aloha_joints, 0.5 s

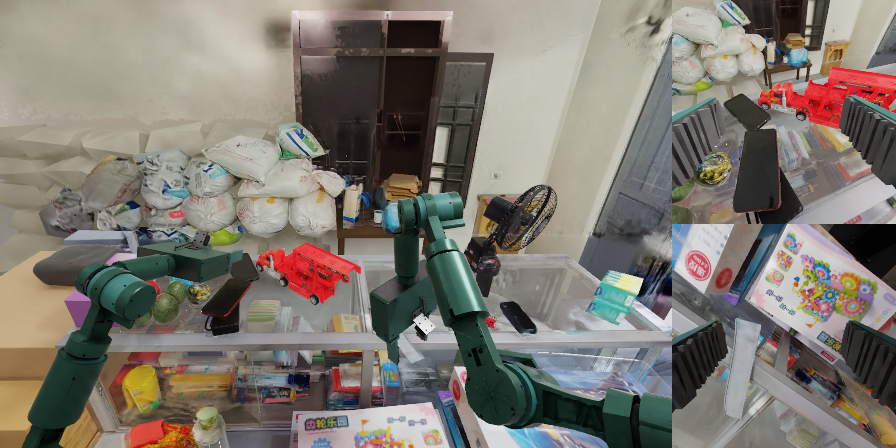R joints -31 113 111 -64 -40 117 146, 531 -153 102, 0 -11 -99, -61 78 -9, 80. L joints 38 88 -78 -93 -1 75 -12, 699 265 222, 88 -29 -37, -31 -95 0, 80. Torso joints 152. Base. Camera 46 -1 614, 90 0 -44, 0 -100 0
[0.667, 1.543, -1.356, -1.615, -0.014, 1.311, -0.203, 1.00, -0.536, 1.970, 1.944, -1.119, -0.700, 2.049, 2.550, 1.00, 0.152, 0.000, 0.000, 0.000]

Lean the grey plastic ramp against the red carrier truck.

[0.666, 1.543, -1.356, -1.615, -0.014, 1.311, -0.203, 1.00, -0.536, 1.970, 1.944, -1.119, -0.700, 2.049, 2.550, 1.00, 0.152, 0.025, 0.000, 0.001]
